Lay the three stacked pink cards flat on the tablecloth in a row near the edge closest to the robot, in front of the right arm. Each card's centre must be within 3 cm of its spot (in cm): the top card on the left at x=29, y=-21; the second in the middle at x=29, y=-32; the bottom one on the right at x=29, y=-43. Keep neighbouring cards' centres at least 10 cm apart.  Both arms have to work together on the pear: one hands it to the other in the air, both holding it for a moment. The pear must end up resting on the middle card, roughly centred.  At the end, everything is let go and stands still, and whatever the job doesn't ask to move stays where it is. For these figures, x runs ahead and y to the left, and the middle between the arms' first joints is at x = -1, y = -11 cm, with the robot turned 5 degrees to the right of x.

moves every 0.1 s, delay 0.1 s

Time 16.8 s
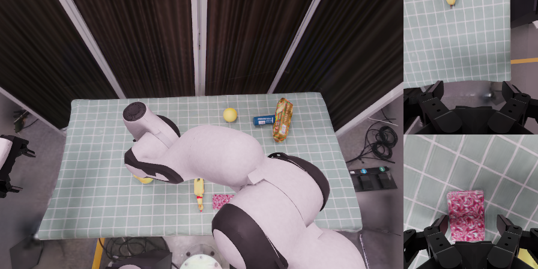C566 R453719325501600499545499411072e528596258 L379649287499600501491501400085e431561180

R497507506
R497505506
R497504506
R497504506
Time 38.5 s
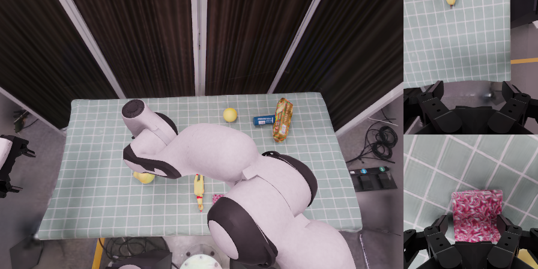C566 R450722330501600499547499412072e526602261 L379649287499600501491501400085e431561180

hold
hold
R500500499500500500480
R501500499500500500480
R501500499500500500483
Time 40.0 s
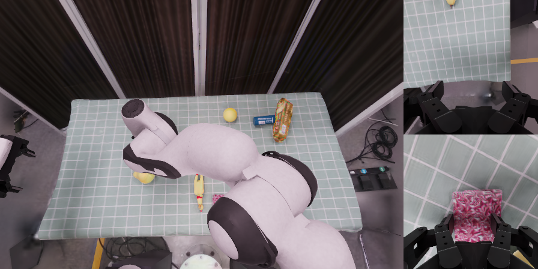C566 R449722330500600500547500412053e527601261 L379649287499600501491501400085e431561180

R501474497
R502479495
R503485492
R504490490
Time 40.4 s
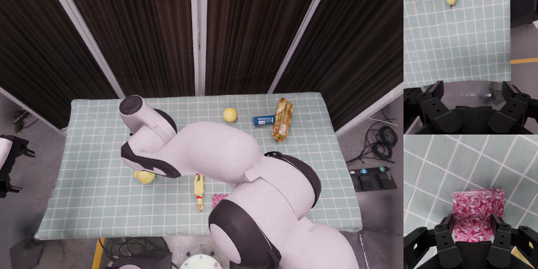C566 R449717332499600502547502412053e527600260 L379649287499600501491501400085e431561180

R504493489497500499490
R504494489497500499490
R504494489497500499490
R504493490
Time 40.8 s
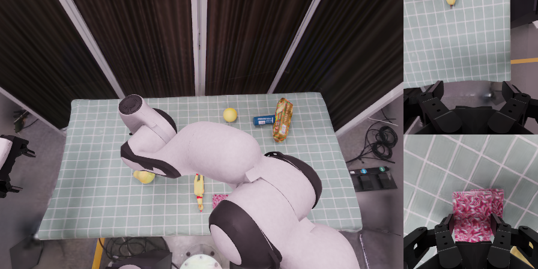C566 R449716332500600502547502412052e527599259 L379649287499600501491501400085e431561180

R503494493
R502495496
R502498498
hold
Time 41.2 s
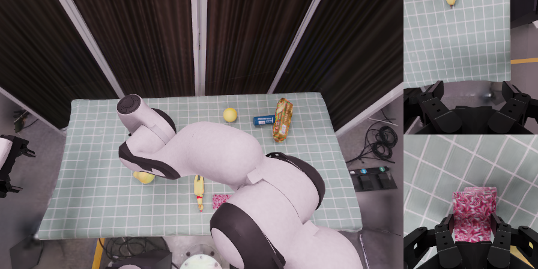C566 R449714330501600500547500412052e527597258 L379649287499600501491501400085e431561180

R501502501
R500502501
R498502501
R497501501
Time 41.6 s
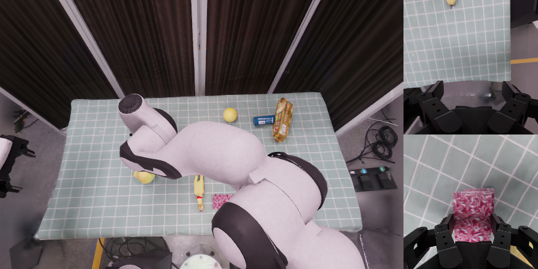C566 R450715329501600500547499411052e528597258 L379649287499600501491501400085e431561180

R497501501
R498501502
R499501502
R499502502
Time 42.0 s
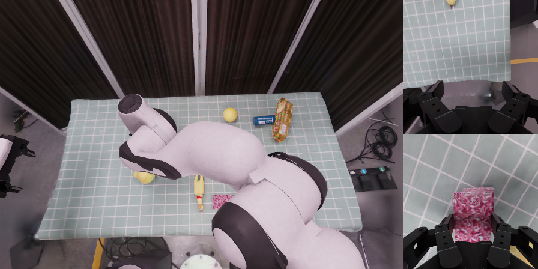C566 R450714329501600500547499412052e528597258 L379649287499600501491501400085e431561180

R500492502
R501483501500502501490
R513469495500505501490
R525457488500507500490
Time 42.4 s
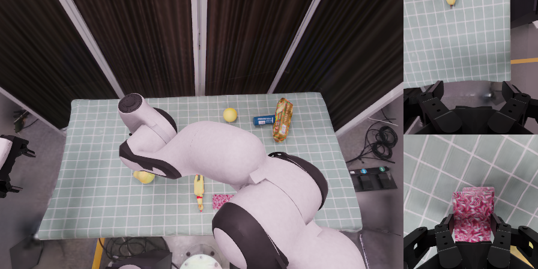C566 R450713329500600499546500411052e529595258 L379649287499600501491501400085e431561180

R549462474500508499490
R568471461500509498487
R581484452501510498487
R587492448502511498487
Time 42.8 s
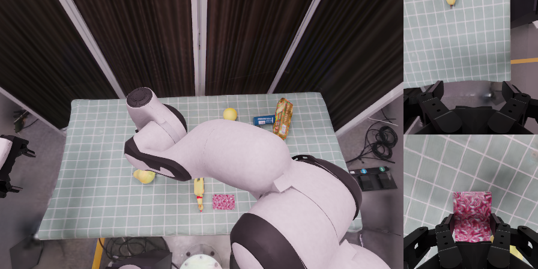C566 R460704325499600498541499409051e535585252 L379649287499600501491501400085e431561180

R588496445502511499490
R587495445502511499490
R585493446502510499490
R584492448503509499490
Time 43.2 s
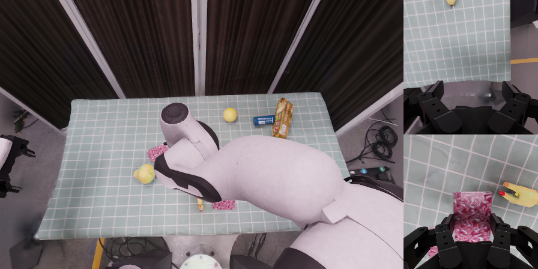C566 R485704312500600497531497405051e545572240 L379649287499600501491501400085e431561180

R582491449503509500490
R582491450504509500490
R582492451504509499490
R582492452504509499490
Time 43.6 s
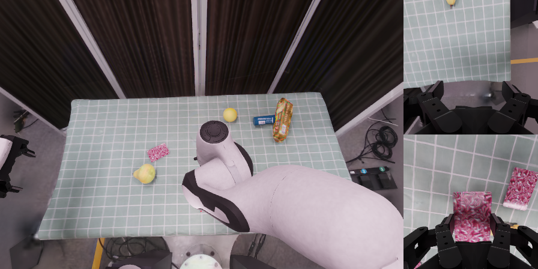C566 R508704299499600496521496402051e551563225 L379649287499600501491501400085e431561180

R581492453504508499490
R581492455505508499490
R577494458505508499490
R572496461505508499490
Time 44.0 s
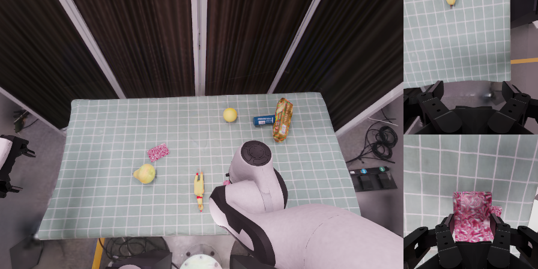C566 R529704287499600496514496401051e553559211 L379649287499600501491501400085e431561180

R553512470504508499490
R537528480504507500490
R518538489503506500490
R507545496501504500490
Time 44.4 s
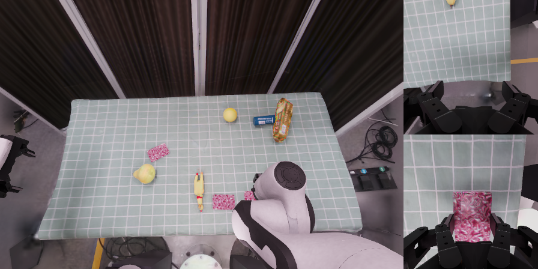C566 R549707276500600499504499400051e555558203 L379649287499600501491501400085e431561180

R501541501
R498537504
R496528505
R497521507
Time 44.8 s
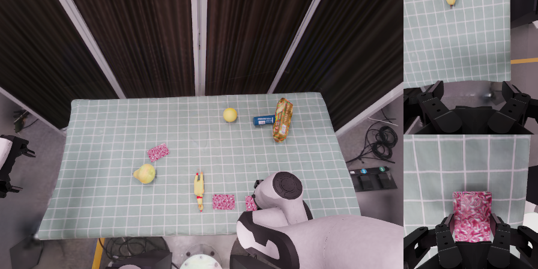C566 R551717274501600499503499400051e557559215 L379649287499600501491501400085e431561180

R498514508
R498508508
R498505508
R497503507
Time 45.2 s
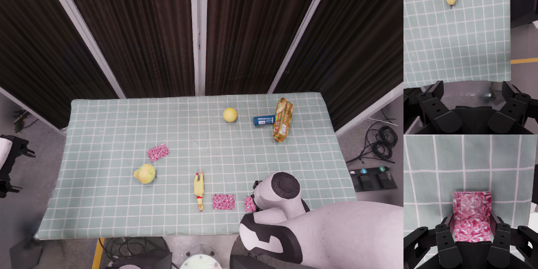C566 R551721274500600498503498400051e560561222 L379649287499600501491501400085e431561180

R497502507
R497502506
R497503504
R498503503
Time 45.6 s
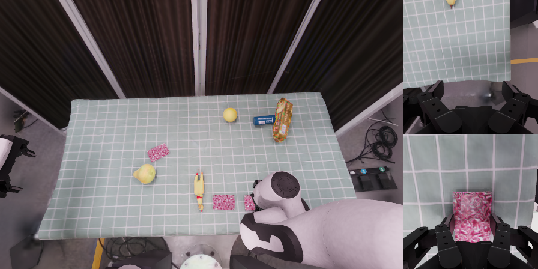C566 R550721275500600499502499400051e560562223 L379649287499600501491501400085e431561180

R498502501
hold
hold
hold
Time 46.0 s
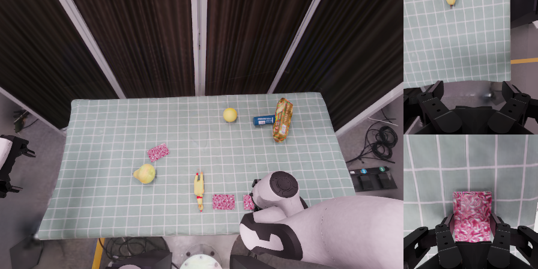C566 R550722276500600500501499400051e560562225 L379649287499600501491501400085e431561180

hold
hold
R501499500500500500521
R501499500501500500521
R501494500500500500521
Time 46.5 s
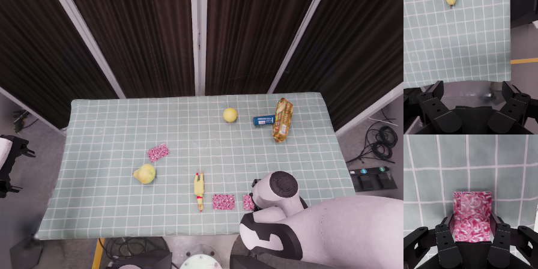C566 R550722276500600500501500400055e560562225 L379649287499600501491501400085e431561180

R501489499500500500513
R501470499500499500500
R502451498500496500500
R496441500500494499500
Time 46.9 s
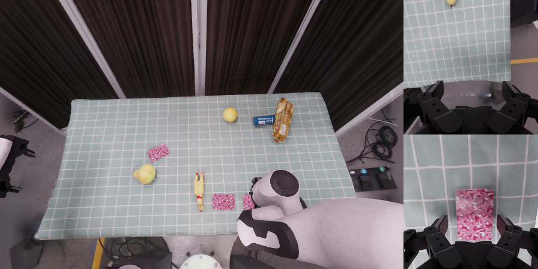C566 R549720277499600500501500400072e559561221 L379649287499600501491501400085e431561180

R489437503500492499500
R468452511500491499500
R448469519500490499500
R432485526499490500500
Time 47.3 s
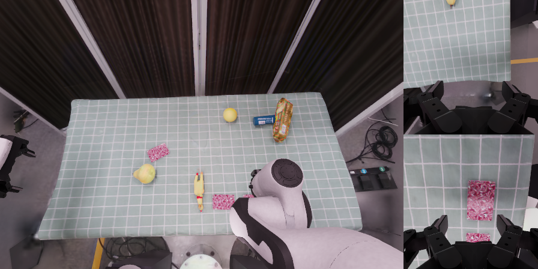C566 R545704281500600502507502400072e554558204 L379649287499600501491501400085e431561180

R423497531497491501500
R420503535496491501500
R420507538495491501500
R420509539494492501500
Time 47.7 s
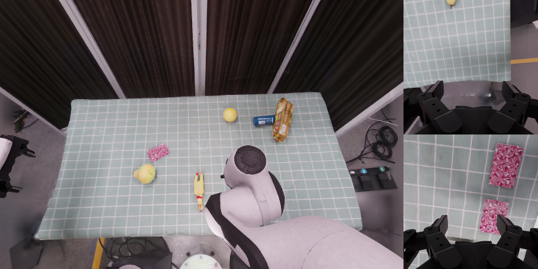C566 R523700290501600505518505402072e552559209 L379649287499600501491501400085e431561180

R419509540494492501500
R419508541495492500500
R418508542495492500500
R418507542495492500500
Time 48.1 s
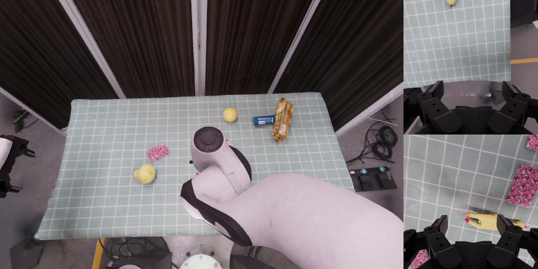C566 R499701302500600504527504404072e550564226 L379649287499600501491501400085e431561180

R419506543496492499500
R420506545496492499500
R421506546496492499500
R425507545497493499500
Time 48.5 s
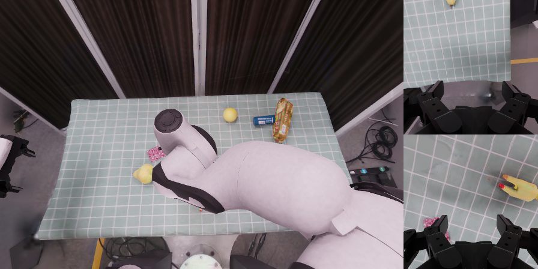C566 R475701313499600503536503407072e544573241 L379649287499600501491501400085e431561180

R429507543497493499500
R446518534497493498500
R461529526497494498500
R478535517497495499500
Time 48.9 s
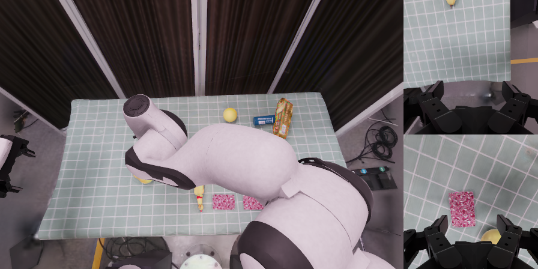C566 R456704323499600502543502410072e535585252 L379649287499600501491501400085e431561180

R490536511497495499500
R496528508498496499500
R497518507499497500500
R496507506
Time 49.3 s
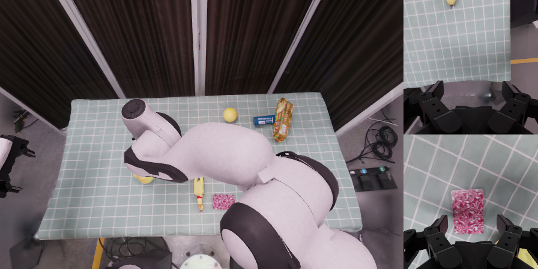C566 R453715325501600500545499411072e531594258 L379649287499600501491501400085e431561180

R495499505
R495495504
R495494504
R496494504
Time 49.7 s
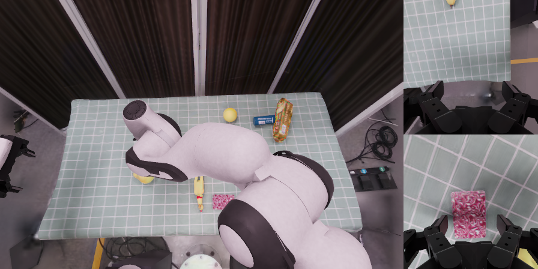C566 R453717326501600500545499411072e530596259 L379649287499600501491501400085e431561180

R497495503
R498497501
hold
R500500498
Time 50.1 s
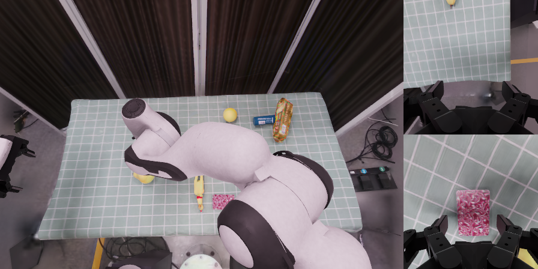C566 R452716327500600501547501412072e530596259 L379649287499600501491501400085e431561180

R500500498
R500500498
R500500498
R500500498
R500500498
R500500498
R500500498
R500500498
hold
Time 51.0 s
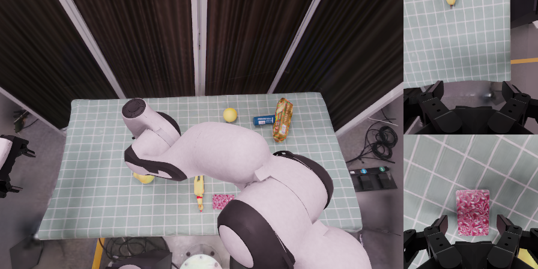C566 R452716327500600500547500412072e530596259 L379649287499600501491501400085e431561180

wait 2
R500506499
R501512498
R501517498
R500520500
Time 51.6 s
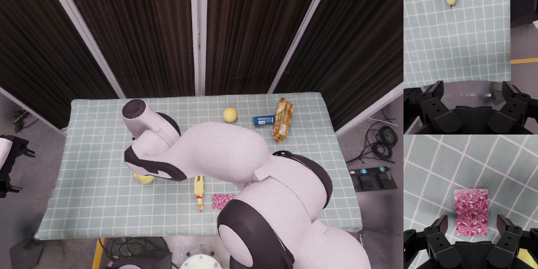C566 R452718326500600499547499412072e530596259 L379649287499600501491501400085e431561180

R500516502
R499511504
R498506507503500501500
R498503508504500501500
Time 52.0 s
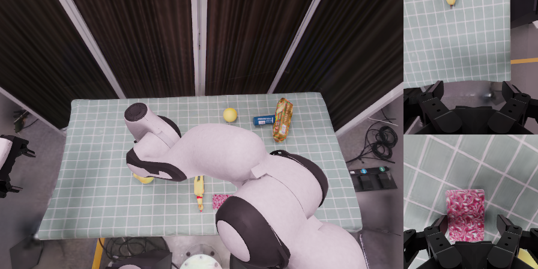C566 R452722324501600497547497412072e530598260 L379649287499600501491501400085e431561180

R498502508504500501500
R499503508504500501500
R499503507504500501500
R500503506503499500500
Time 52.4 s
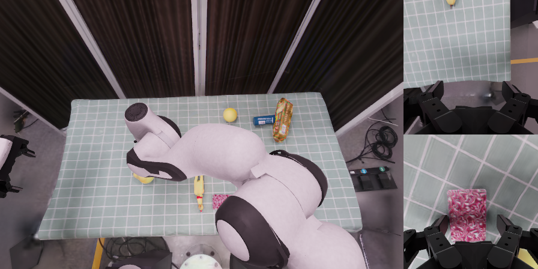C566 R452722325500600497546498411072e530599260 L379649287499600501491501400085e431561180

R500503505
R500503505
R500502504
R500501503
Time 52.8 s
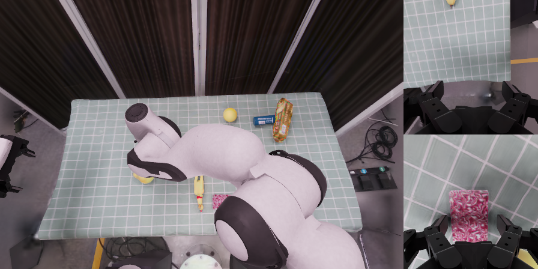C566 R452723326500600499547499412072e529599260 L379649287499600501491501400085e431561180

hold
hold
hold
hold
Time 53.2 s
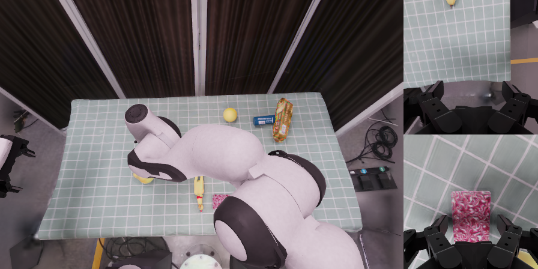C566 R452723326500600500547500412072e529599260 L379649287499600501491501400085e431561180

hold
R500500500
R500501500
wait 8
R500500500500500500480
R500500500500500500480
R500500500500500500483
R500500500500500500492
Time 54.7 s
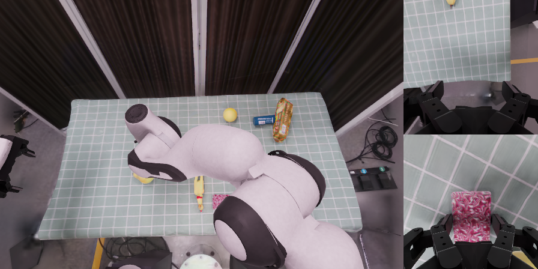C566 R452723326500600500547500412060e529599260 L379649287499600501491501400085e431561180

R501500499
hold
R501498499
R501495499
R501494499500500500486
R501492499500500500486
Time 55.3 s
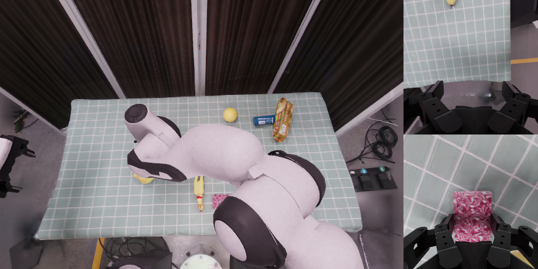C566 R452723327500600500547500412052e529599260 L379649287499600501491501400085e431561180

R501486499500500500486
R501480499
R502476498
R502474496
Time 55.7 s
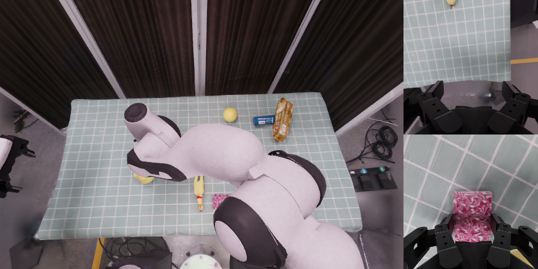C566 R451721327500600501547501412052e529599260 L379649287499600501491501400085e431561180

R503478494
R504484491
R505489490497500499490
R505492489497500499490
